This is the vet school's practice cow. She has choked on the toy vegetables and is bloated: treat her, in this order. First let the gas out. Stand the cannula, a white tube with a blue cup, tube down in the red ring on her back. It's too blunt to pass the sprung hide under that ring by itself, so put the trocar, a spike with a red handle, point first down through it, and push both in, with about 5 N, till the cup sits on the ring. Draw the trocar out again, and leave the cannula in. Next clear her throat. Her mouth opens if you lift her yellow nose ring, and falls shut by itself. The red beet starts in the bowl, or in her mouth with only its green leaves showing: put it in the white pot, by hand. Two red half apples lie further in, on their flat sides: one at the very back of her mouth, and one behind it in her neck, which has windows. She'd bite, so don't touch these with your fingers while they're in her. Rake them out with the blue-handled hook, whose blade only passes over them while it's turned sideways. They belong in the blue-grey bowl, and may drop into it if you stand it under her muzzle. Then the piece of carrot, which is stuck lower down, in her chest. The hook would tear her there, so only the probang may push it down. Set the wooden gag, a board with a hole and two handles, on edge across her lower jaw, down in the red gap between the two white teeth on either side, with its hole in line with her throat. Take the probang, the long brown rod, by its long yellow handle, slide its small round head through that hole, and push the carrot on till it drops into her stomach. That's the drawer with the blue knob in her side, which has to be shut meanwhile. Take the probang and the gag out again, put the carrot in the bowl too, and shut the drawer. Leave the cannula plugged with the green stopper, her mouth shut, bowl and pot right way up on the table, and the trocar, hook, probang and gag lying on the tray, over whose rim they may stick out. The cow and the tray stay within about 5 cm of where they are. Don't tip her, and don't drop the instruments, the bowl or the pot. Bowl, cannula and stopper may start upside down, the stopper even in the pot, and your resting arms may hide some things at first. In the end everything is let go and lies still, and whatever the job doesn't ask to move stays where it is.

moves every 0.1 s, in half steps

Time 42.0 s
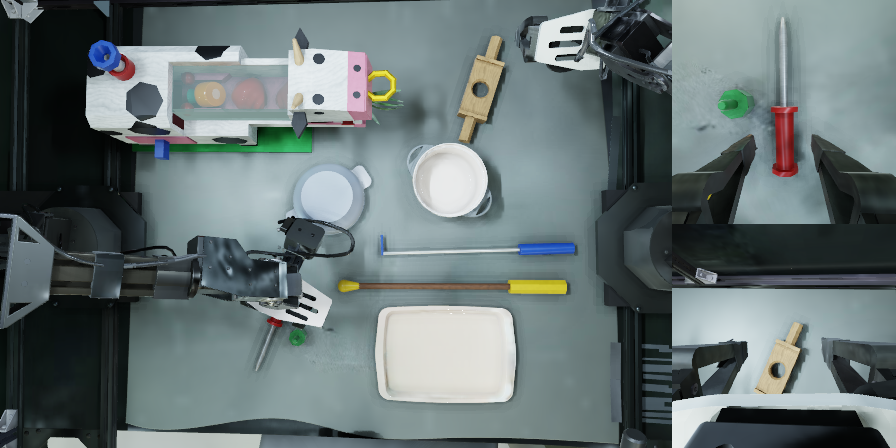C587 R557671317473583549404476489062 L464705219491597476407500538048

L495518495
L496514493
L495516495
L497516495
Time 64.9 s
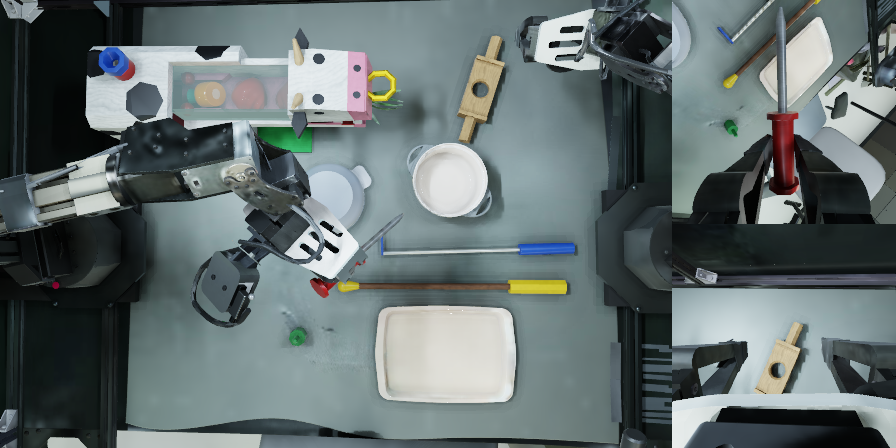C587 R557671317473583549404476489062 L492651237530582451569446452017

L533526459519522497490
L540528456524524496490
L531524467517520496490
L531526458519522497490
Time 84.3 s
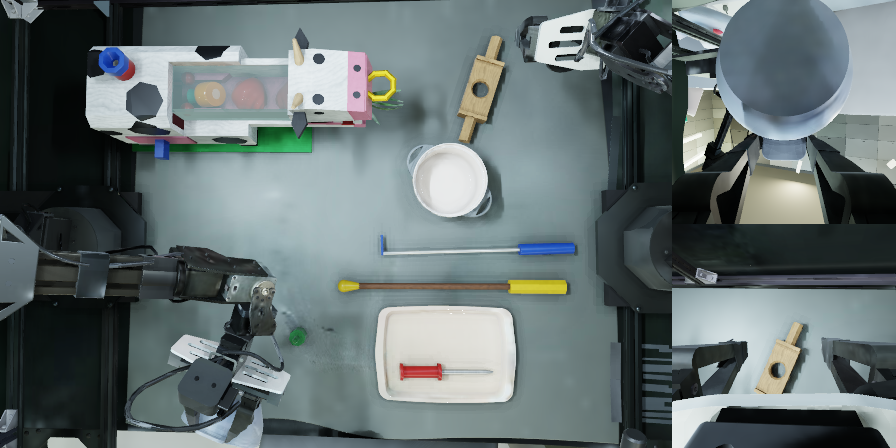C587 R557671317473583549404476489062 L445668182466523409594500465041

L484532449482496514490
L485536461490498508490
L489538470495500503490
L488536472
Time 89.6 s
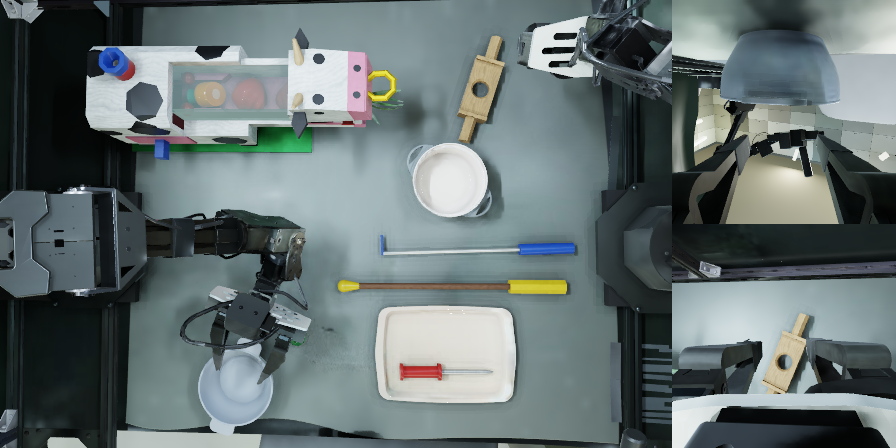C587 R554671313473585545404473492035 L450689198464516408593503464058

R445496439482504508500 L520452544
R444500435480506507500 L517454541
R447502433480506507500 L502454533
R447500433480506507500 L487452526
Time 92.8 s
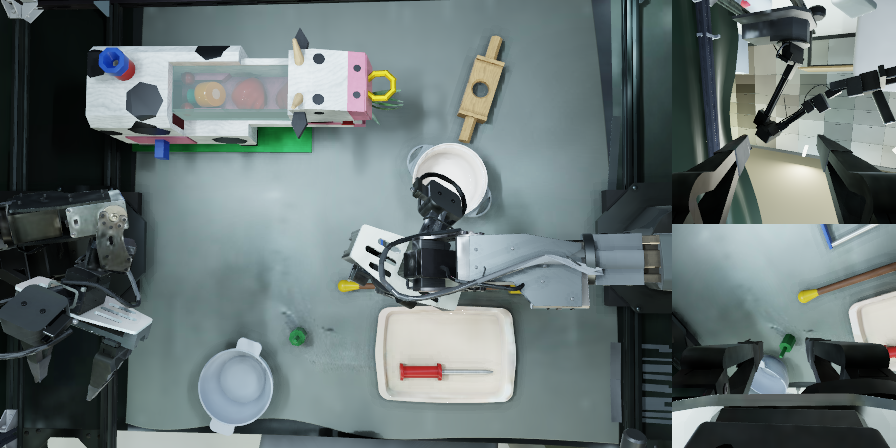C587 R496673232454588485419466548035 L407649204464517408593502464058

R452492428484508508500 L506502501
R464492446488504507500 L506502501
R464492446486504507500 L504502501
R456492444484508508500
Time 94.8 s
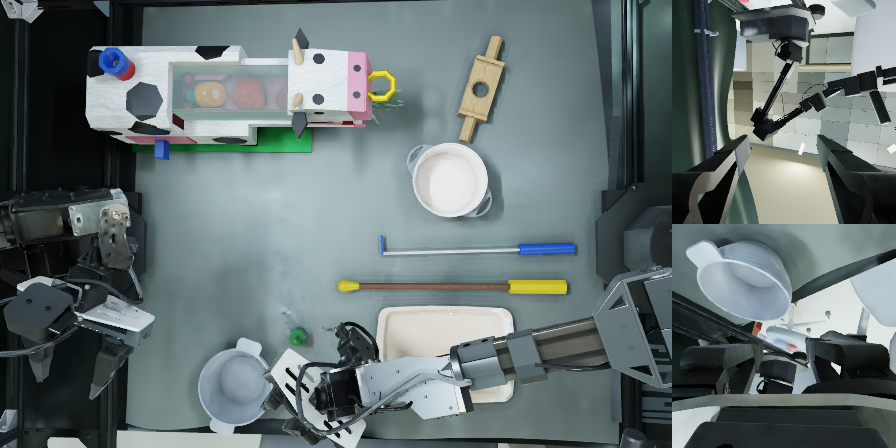C587 R464682183438569463435481573035 L407649204465516408594504465058

R466514465490504506500
R474506471492502506500
R478502480495502505500
R483500485
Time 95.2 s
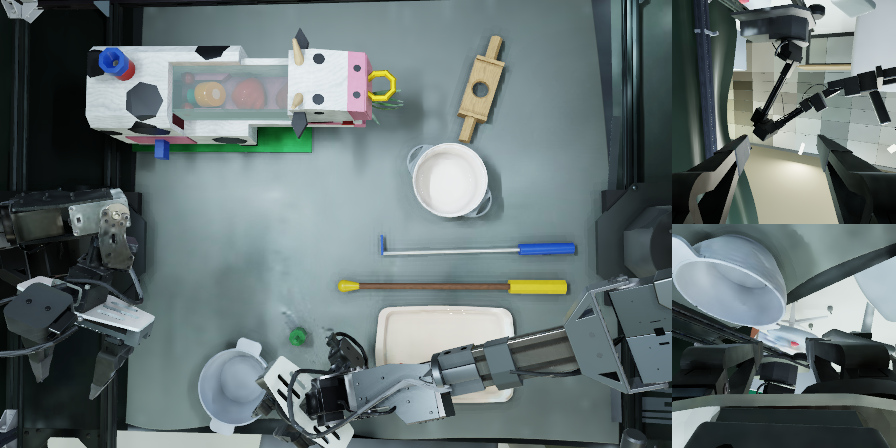C587 R460688179437568461436483575035 L407649204465516408594504465058

R486498488
R488494491
R488490491499500506500
R490486491499500506500
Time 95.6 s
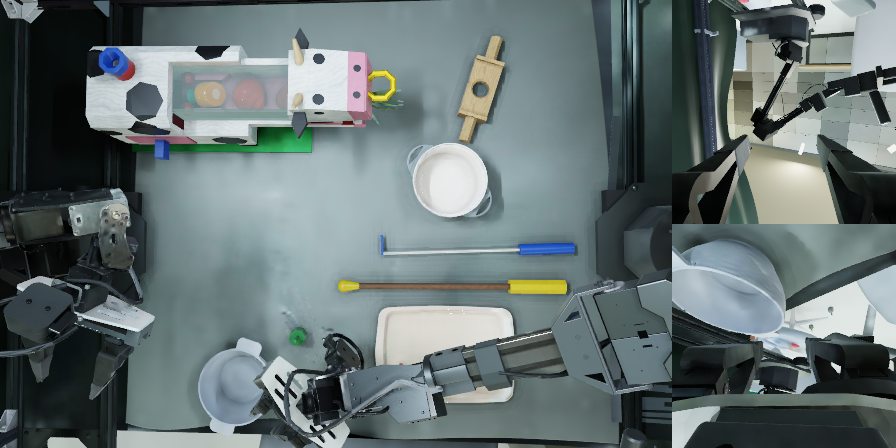C587 R459691178437568462436483575035 L407649204465516408594504465058

R493486496
R498486500499500504500
R500490502
R501490502
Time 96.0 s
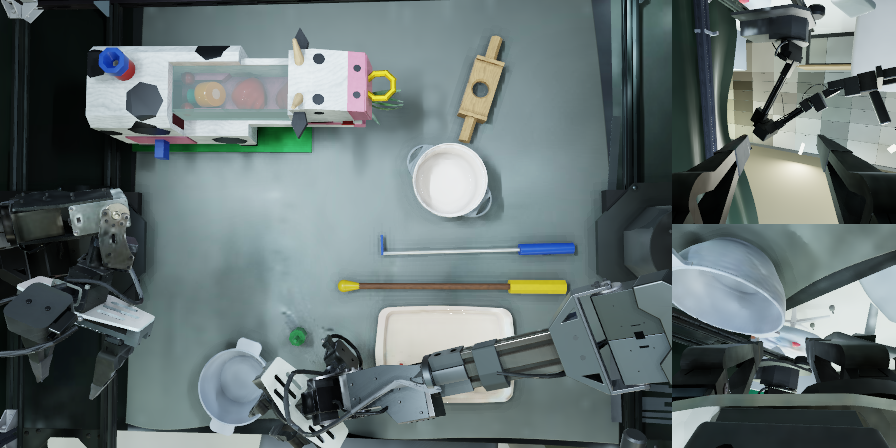C587 R458691178436567462437483575035 L407649204465516408594504465058

R501490502
R501488502
R501488502
R501488502
R501488502
R501488502
R501488502
R500486502
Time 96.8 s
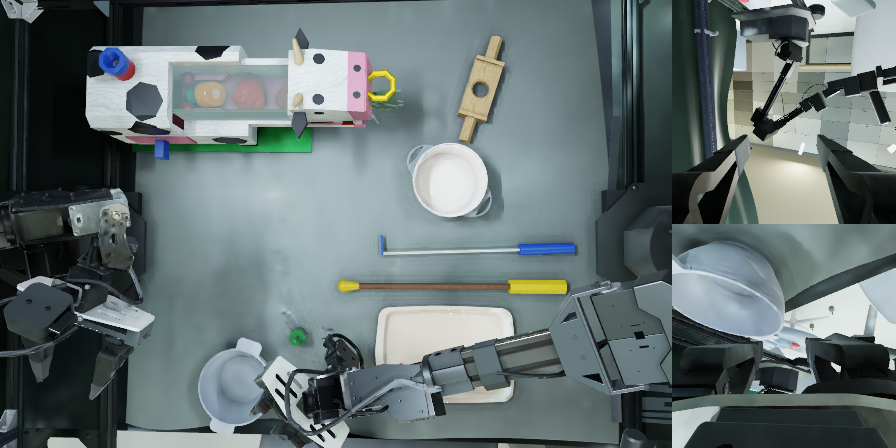C587 R459692178437567462436483575035 L407649204465516408594504465058

R498484501
R500486502
R500486502
R498484501
R498484501
R498484501
R498484501
R498484501
R498484501
R498484501
R498484501
R498484501
R498484501
R498484501
R498486501
R498490500
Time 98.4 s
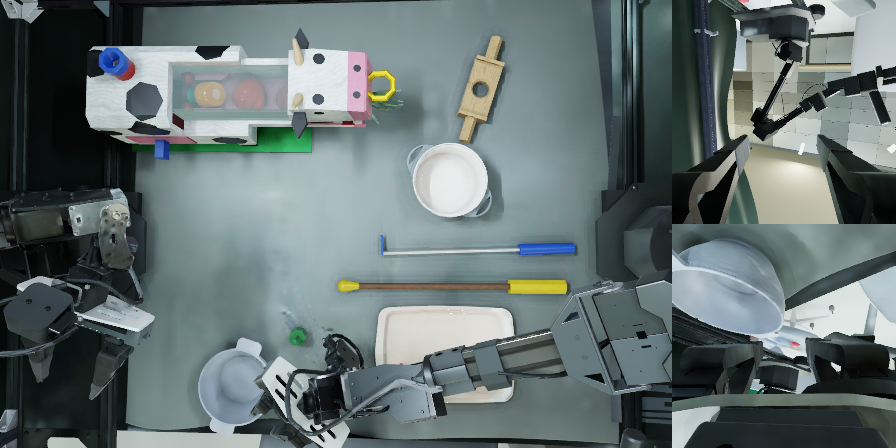C587 R459691178436567461436483575035 L407649204465516408594504465058

R500492500
R500492500
R491518502501500496500
R486538505
R484548506501502494500
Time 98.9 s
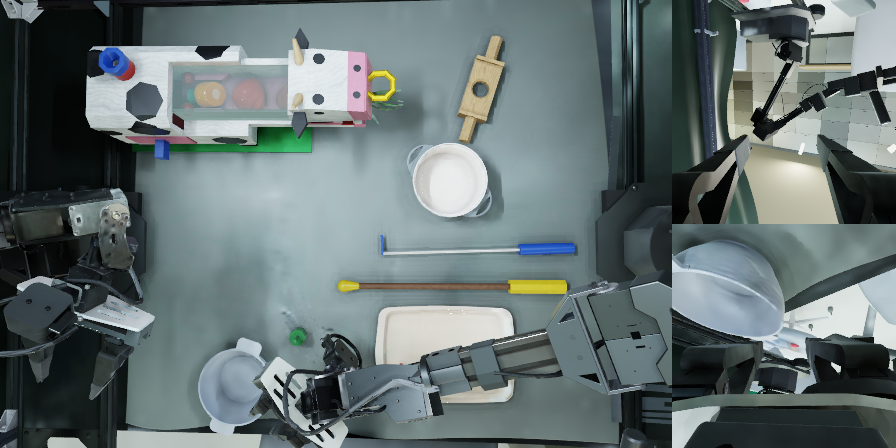C587 R458693178437568461436483575035 L407649204465516408594504465058

R485552502
R483542496
R486540490
R492528492
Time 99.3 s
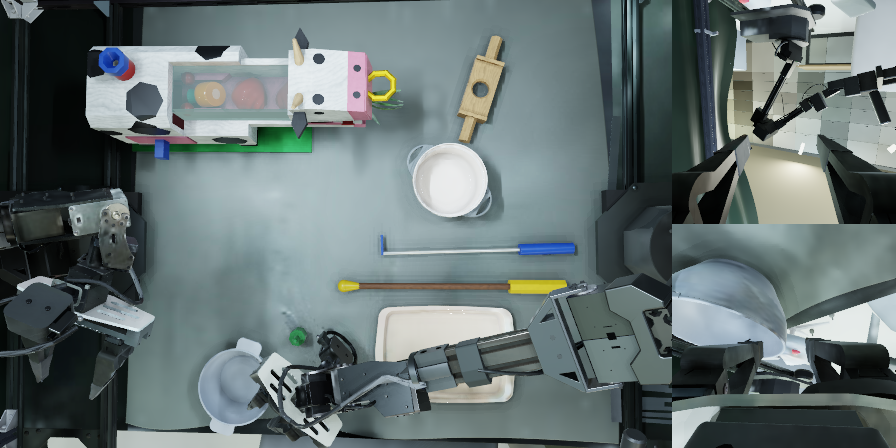C587 R456699178438569462436484575035 L407649204465516408594504465058

R492526492
R492524490
R492526490
R495522488
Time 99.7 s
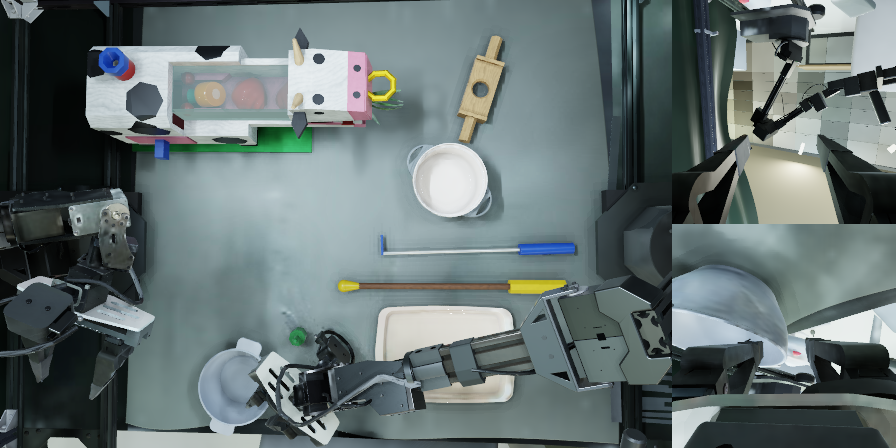C587 R455702178438569463437483576035 L407649204465516408594504465058

R496516493498500500465
R499512489498498500465
R500510492500498500479
R500512494
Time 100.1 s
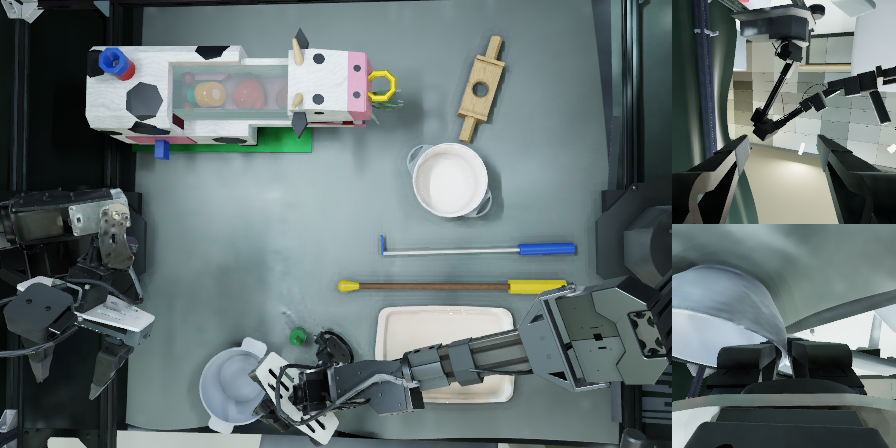C587 R455702178438568462436484576003 L407649204465516408594504465058

R497508495
R497508495
R499504498
R498498500
R500498498
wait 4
R499498498
R499498498
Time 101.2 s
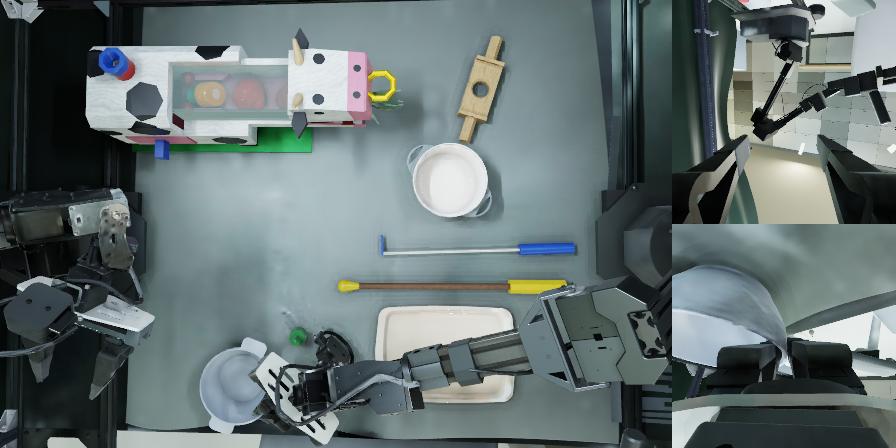C587 R455702178438569462436484575003 L407649204465516408594504465058

R497496497
R496496499
R496498499
hold
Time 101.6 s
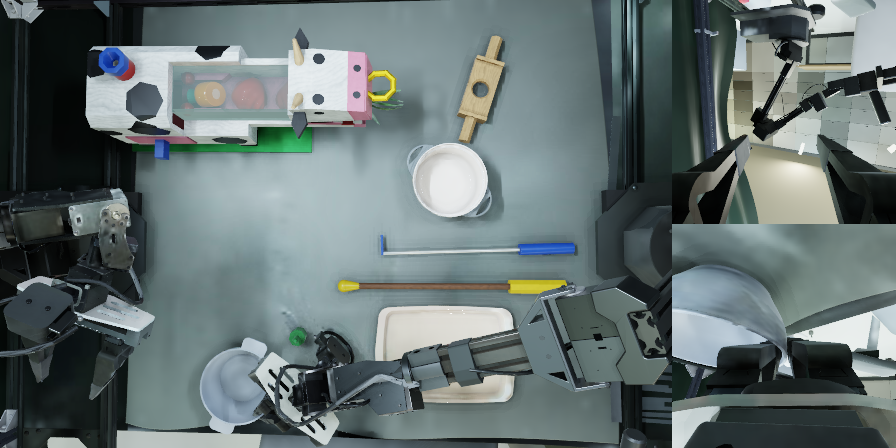C587 R455702178438569462436484575003 L407649204465516408594504465058

hold
hold
hold
hold
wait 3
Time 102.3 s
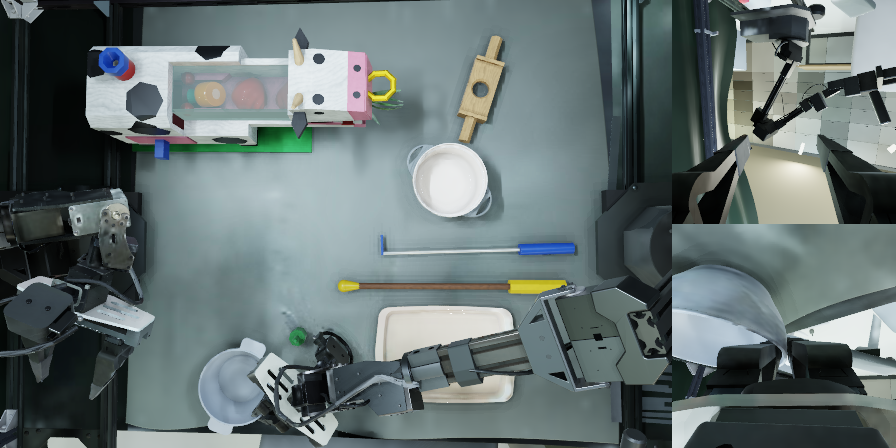C587 R454702177438569462436484575003 L407649204465516408594504465058

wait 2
R498474500500500502498
R496444499
R502424507
R508406518
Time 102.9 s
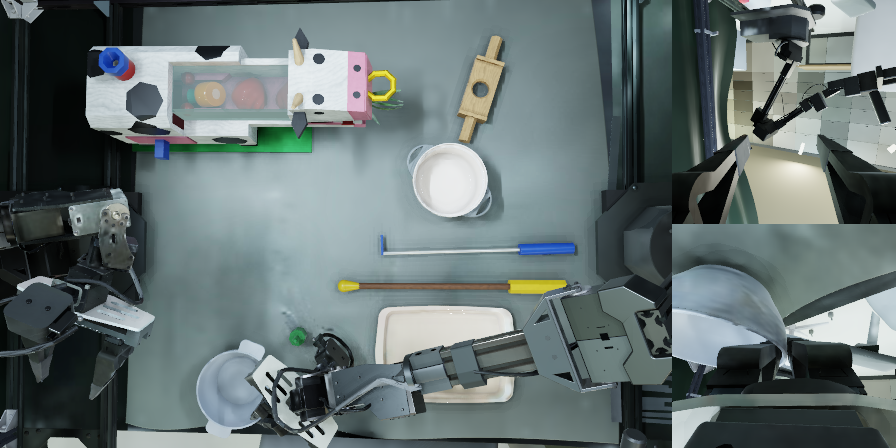C587 R455696177438569462436484575003 L407649204465516408594504465058

R524402545499496504498
R542412572500494500498
R549434586
R549452584499496498498
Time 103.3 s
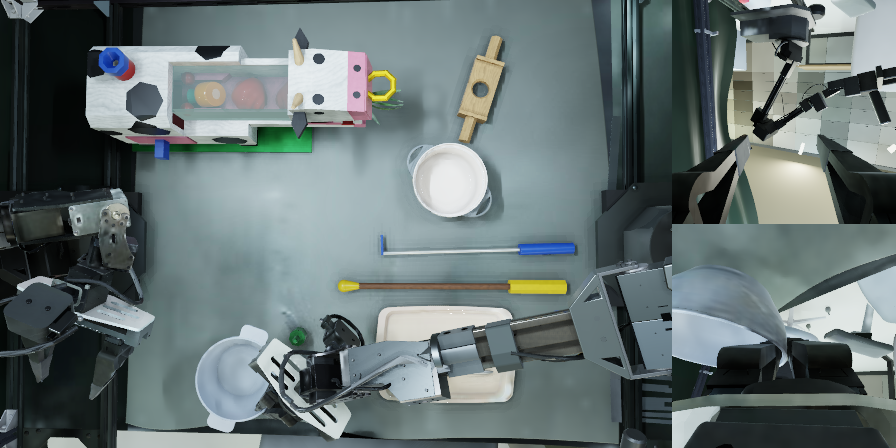C587 R461683188439568460434483573003 L407649204465516408594504465058

R551468577
R537478550499496498498
R541484549
R548486555500496498498
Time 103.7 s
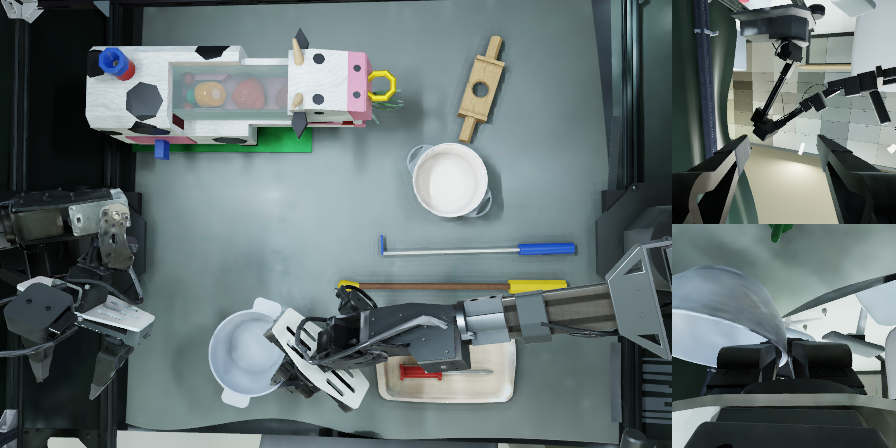C587 R467679197440569458431484571003 L407649204465516408594504465058

R556484565500494498498
R538490553
R542494556499498498498
R550498556499496496498
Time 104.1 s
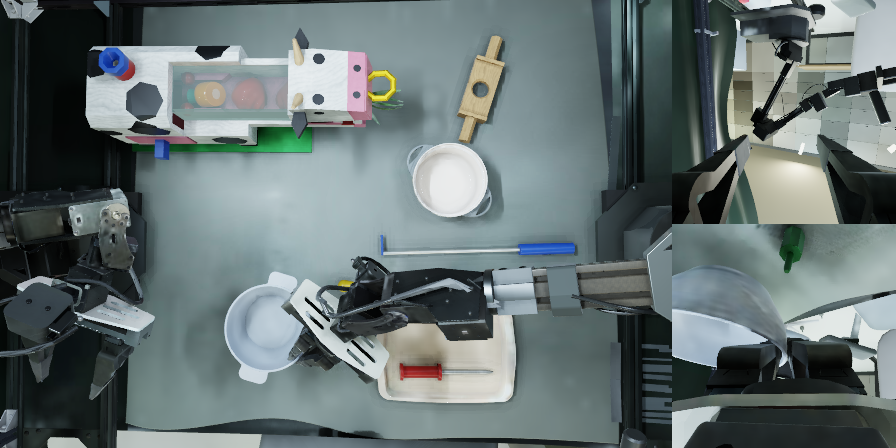C587 R474677206441569457429483569003 L407649204465516408594504465058

R558494564499494496498
R543494552
R544500554
R553502552497496497498
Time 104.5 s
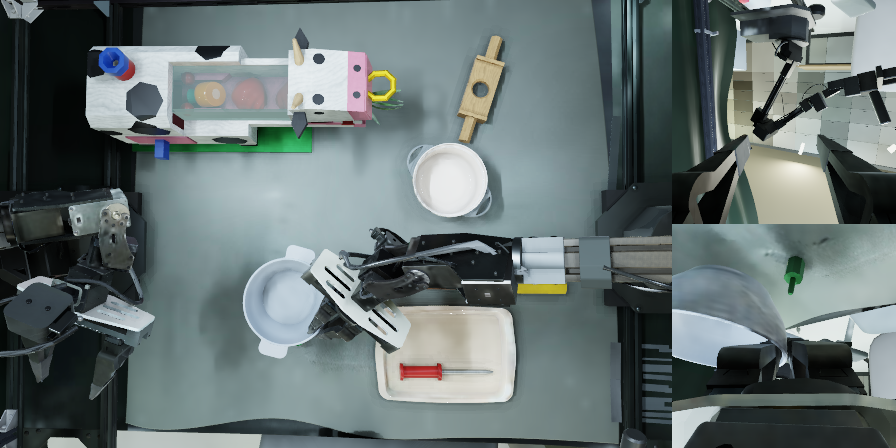C587 R481675216443569456428483567003 L407649204465516408594504465058

R561502563497494497498
R545504550
R546504548499498496498
R554506548499496496498
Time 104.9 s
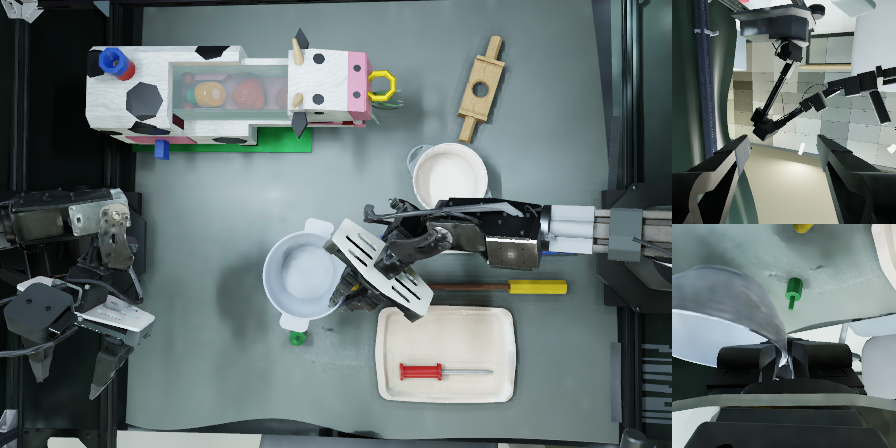C587 R488675225444569454426483565003 L407649204465516408594504465058

R564506559497494495498
R546508548
R546508547497498497498
R554510547497494497498
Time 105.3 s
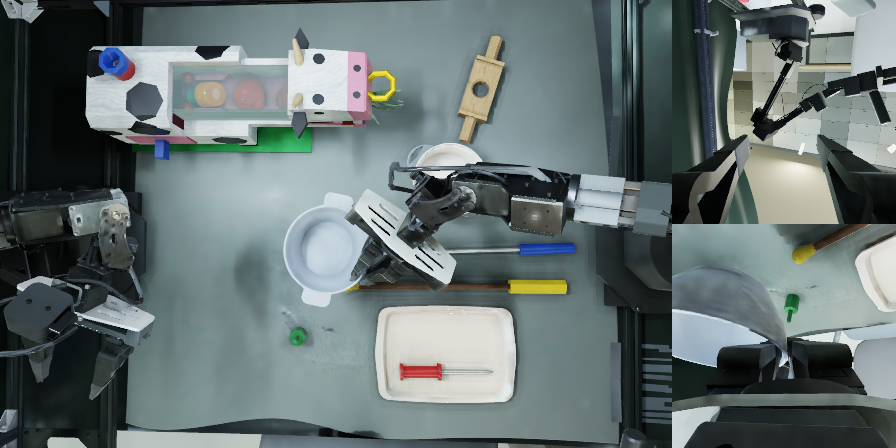C587 R495674234445569453424483563003 L407649204465516408594504465058

R564508557497494497498
R549508545
R549508543
R555510543497496495498
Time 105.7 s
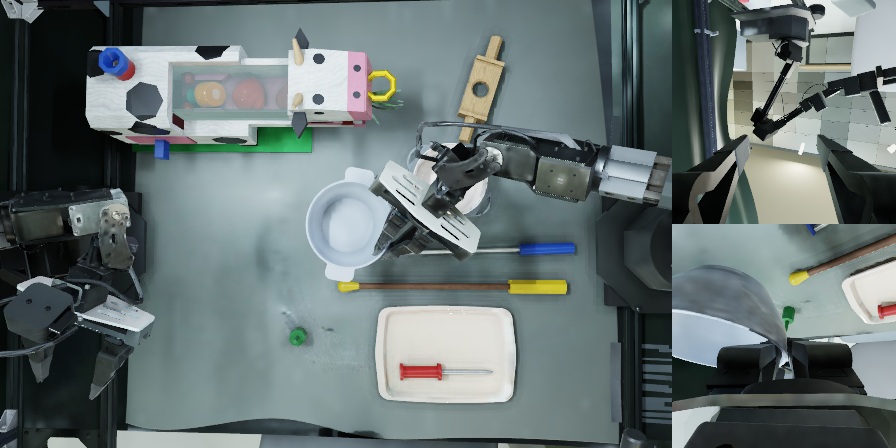C587 R503674243446569452423483561003 L407649204465516408594504465058

R565510555497496495498
R549512543495498497498
R550512539495496497498
R555514543495494497498
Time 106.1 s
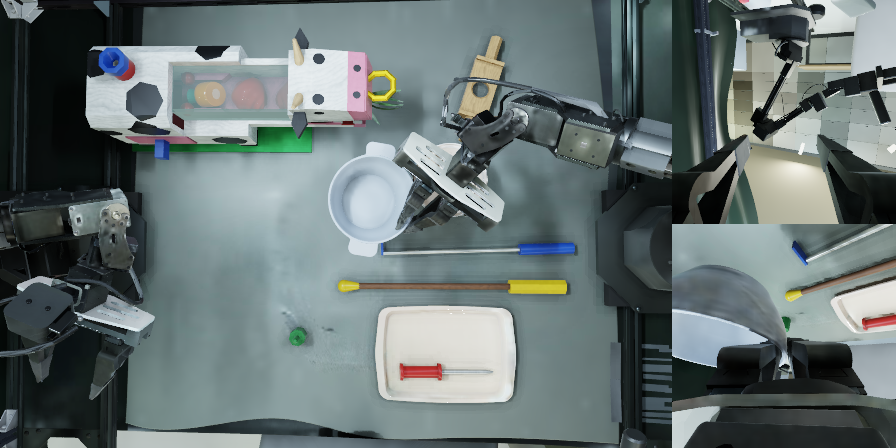C587 R511674252447569450422483560003 L407649204465516408594504465058

R565512555497496495498
R550512541
R550512537495498497498
R556514541495494497498
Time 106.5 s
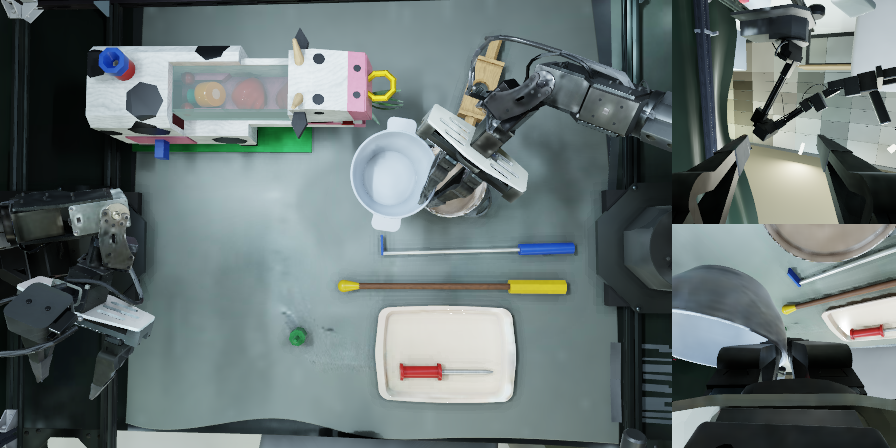C587 R519674260448569449420483558003 L407649204465516408594504465058

R567514554495496497498
R550512537495498497498
R549516537495498497498
R550516541494496499498
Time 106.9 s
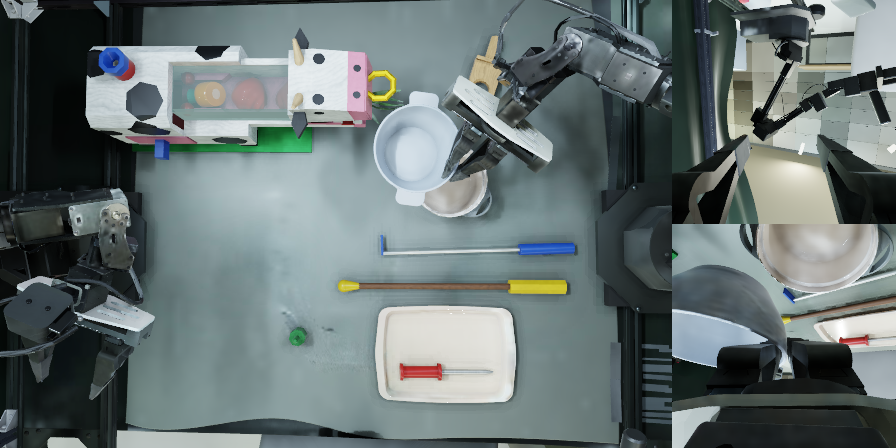C587 R527675269449569449419483557003 L407649204465516408594504465058

R558518558492498498498
R541516541493500496498
R539516543494498499498
R542518548494494499498
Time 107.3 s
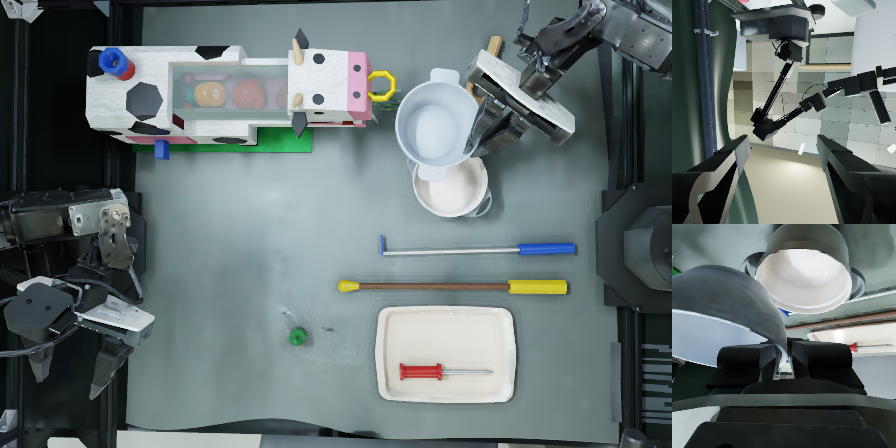C587 R534676278450569448419483556003 L407649204465516408594504465058

R552520563494496499498
R538516547
R534522544494498499498
R533526549494496500498
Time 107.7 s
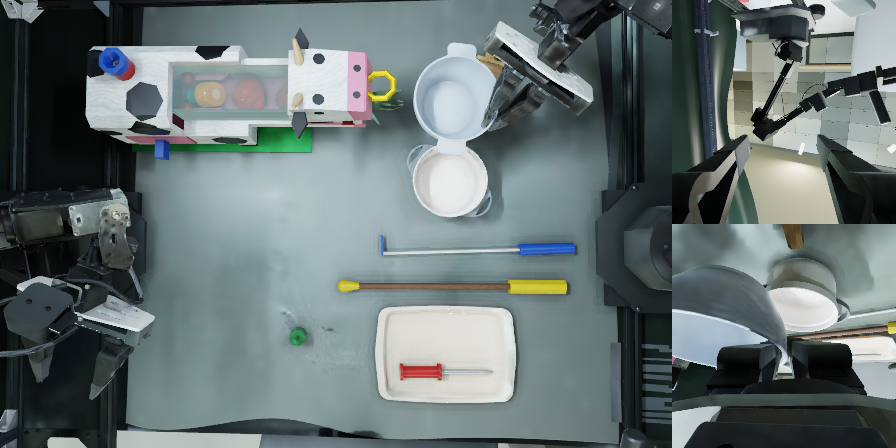C587 R540678287451569447418483555003 L407649204465516408594504465058

R540530564494498500498
R534540568
R525550564494498499498
R514540543
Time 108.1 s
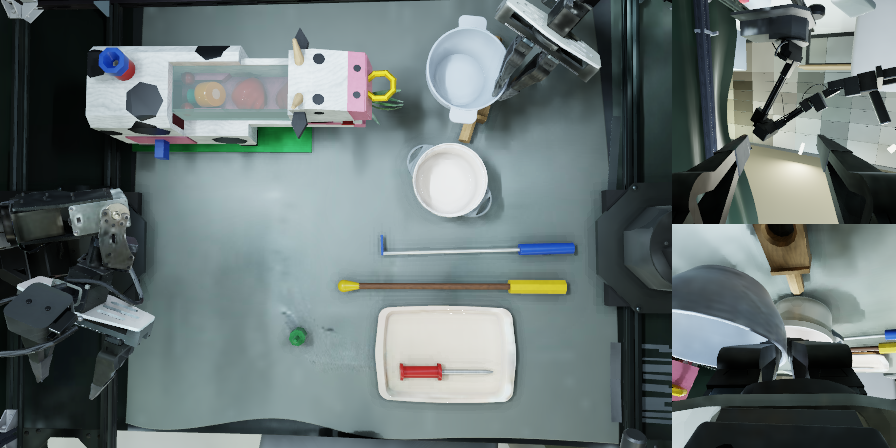C587 R545684299451569447418484554003 L407649204465516408594504465058

R495544519
R478550507496496501498
R461560490
R449564473494498500498
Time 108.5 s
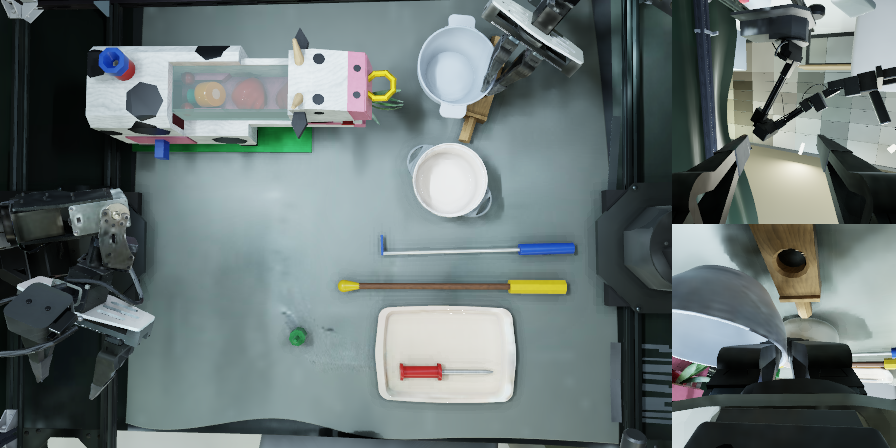C587 R542692302452570447417484554003 L407649204465516408594504465058

R440556467
R437552464496498501498
R433540465
R429530464
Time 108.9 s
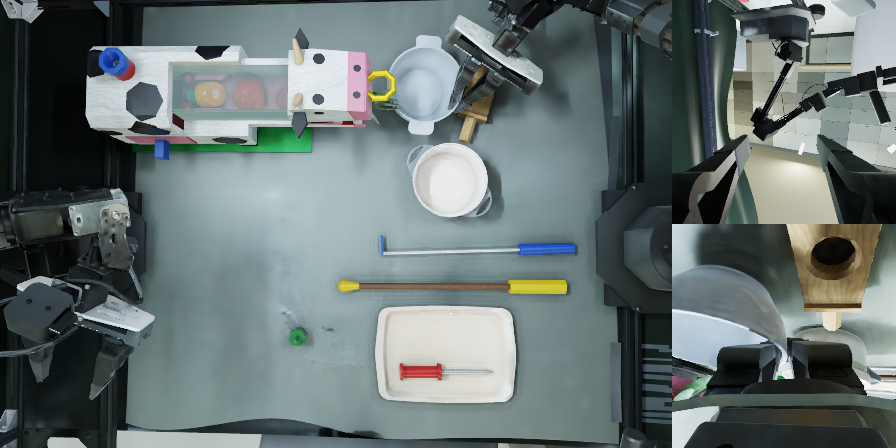C587 R530700297452569447417483553003 L407649204465516408594504465058

R428520466
R435514469
R449508475
R460510480
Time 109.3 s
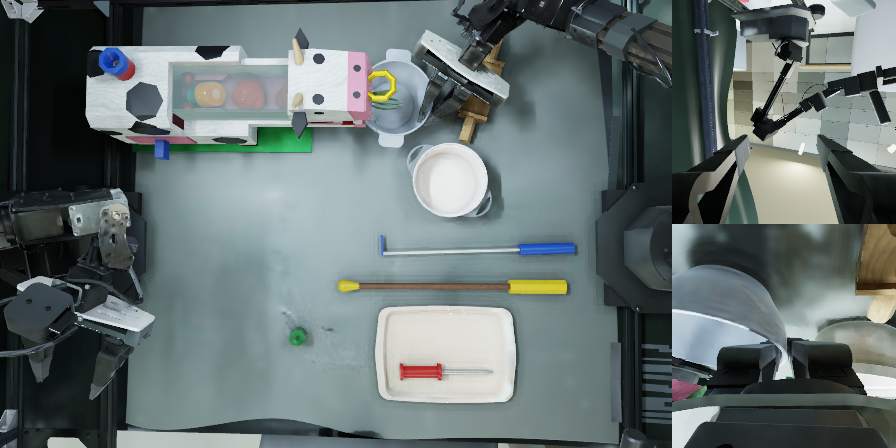C587 R520701293452569446417483553003 L407649204465516408594504465058

R469514482
R477512486
R489516487
R499520487495502497498
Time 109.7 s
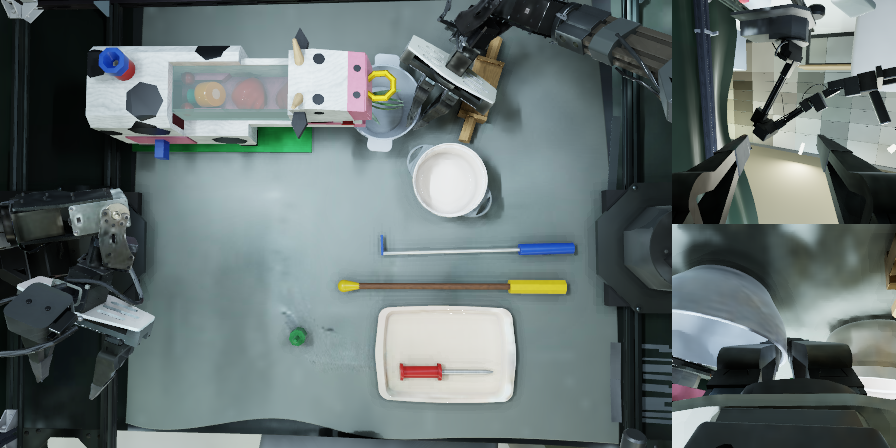C587 R516702292452569447417483553003 L407649204465516408594504465058

R503524488493502496498
R505522487493500496498
R505518487493500496526
R507518487495500497526
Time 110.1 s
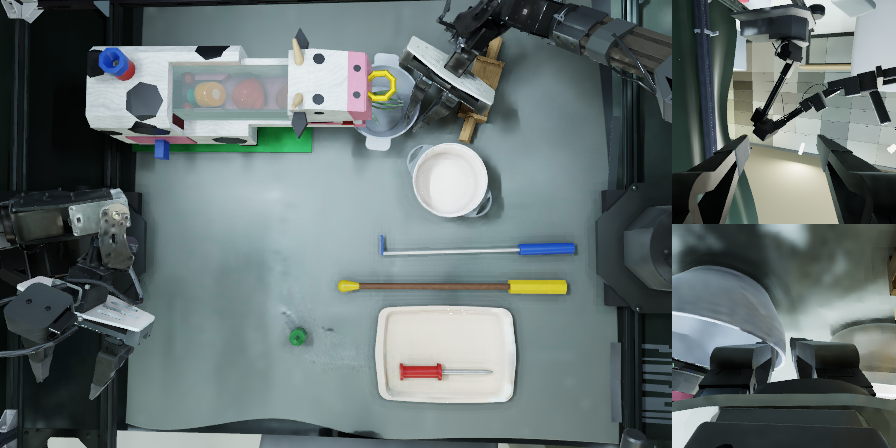C587 R515703292451569447417483554017 L407649204465516408594504465058

R507516487495498497518
R507514487494498499500
R508512485494498499500
R505512487494498499500
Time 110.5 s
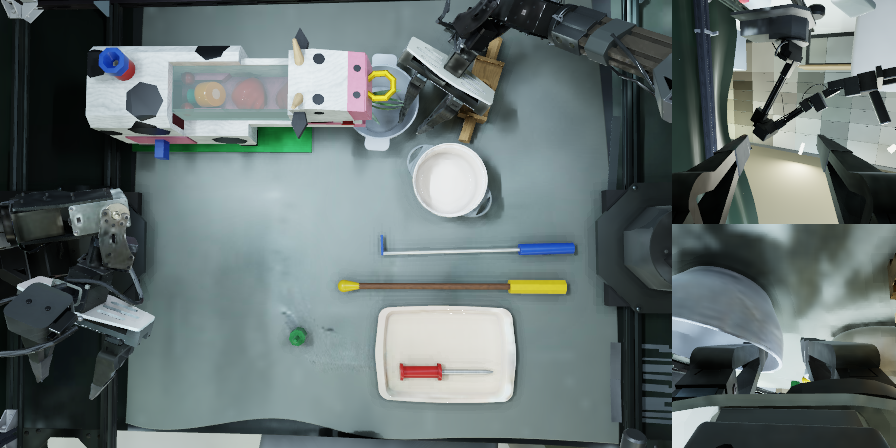C587 R515704292451569447417483554027 L407649204465516408594504465058

R508512485495500497500
R504504491496500499500
R503496497498498501500
R504496493
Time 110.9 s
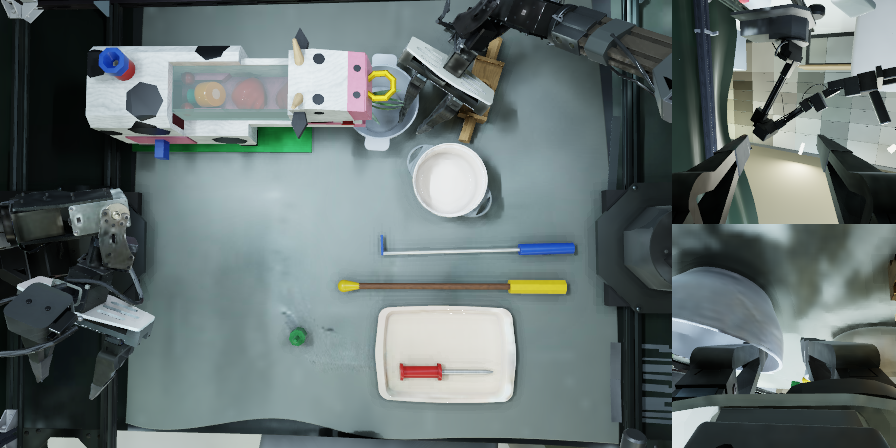C587 R515704292451569447417483554027 L407649204465516408594504465058

R503498495
R503498497
R503498495
R503498495
R503498495
R503498495
R503498495
R503498495
R503500497
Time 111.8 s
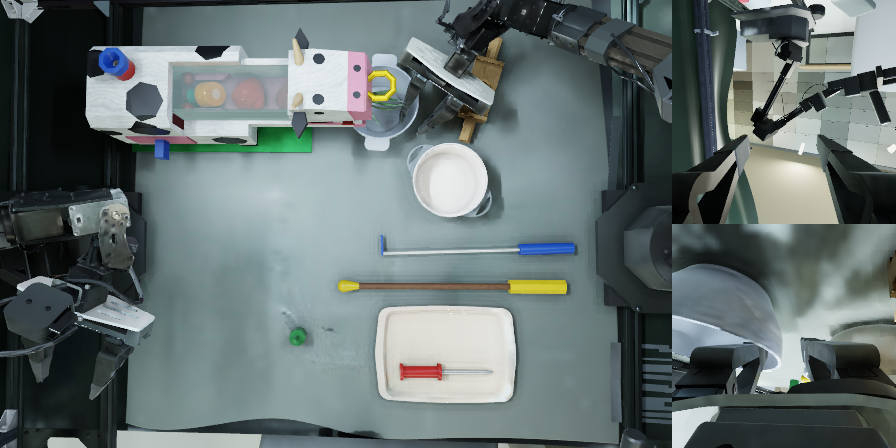C587 R516703292452569446417484553027 L407649204465516408594504465058

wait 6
R502502499
hold
hold
R507474512502502500500
R513444524503502503500
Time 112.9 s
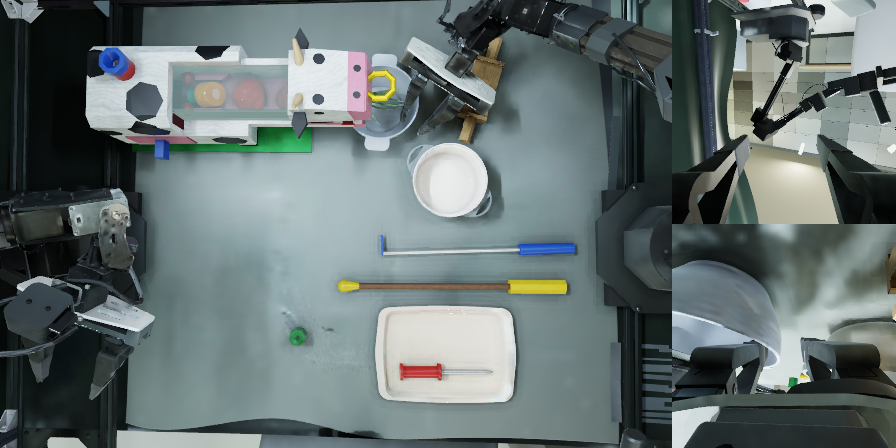C587 R516702292452568445417483553027 L407649204465516408594504465058

R521424530505498503520
R526418529508496502520
R534428513512486503512
R540440496516476502500
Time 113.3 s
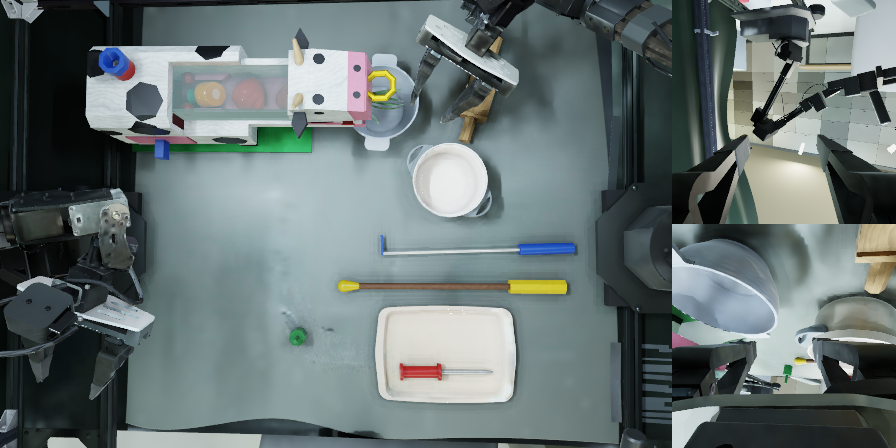C587 R522690295454570445414481548046 L407649204465516408594504465058

R541456477520466503500
R538468464522462503500
R537478458522460503500
R534486453520458503500
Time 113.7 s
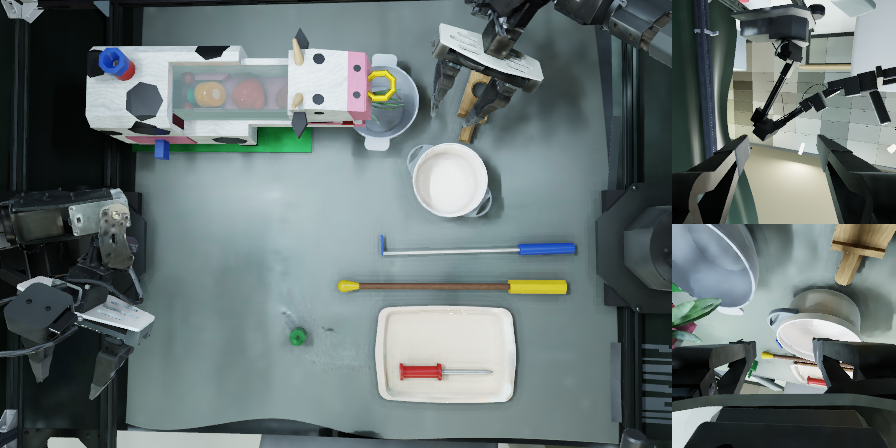C587 R529685290464576445407474526047 L407649204465516408594504465058

R534490453520458501500
R532492452520458501500
R531494452522458503500
R532498452522458503500
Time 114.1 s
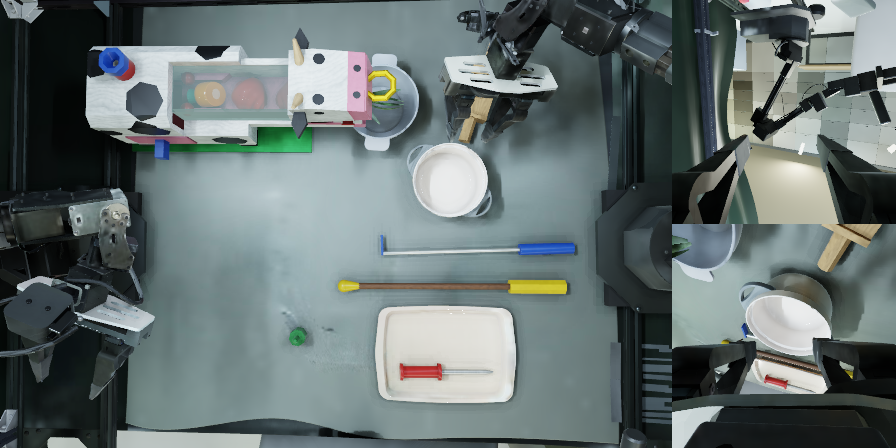C587 R536684282476581447404470498047 L407649204465516408594504465058

R531498456522460503500
R531500456520460503500
R530502456520458503500
R530504456520458503500
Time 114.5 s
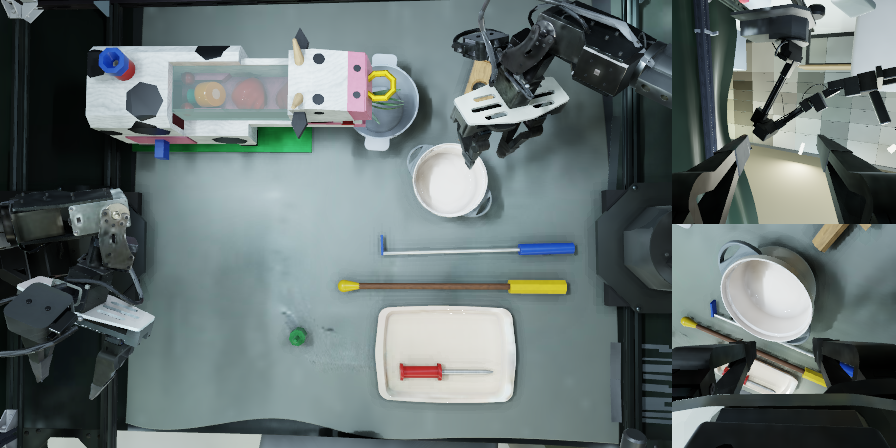C587 R542683274486587453409470472047 L407649204465516408594504465058

R529504458520458503500
R531506458520458503500
R529506458520458503500
R529506458520458503500
